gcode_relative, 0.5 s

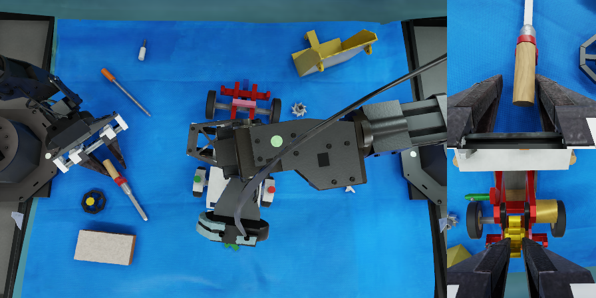R -15 -14 178, 27 -2 -96, 13 99 1, 9. L -32 241 17, -65 -52 -55, -63 78 1, 26. Camera -136 20 657, 23 -1 -97, 1 -100 1

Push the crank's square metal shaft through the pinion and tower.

T1 G91 G1 X0.0 Y0.0 Z0.0 A0.0 B0.0 C0.0 S0.0
T2 G91 G1 X0.3 Y-0.3 Z0.5 A0.0 B0.0 C0.0 S25.7
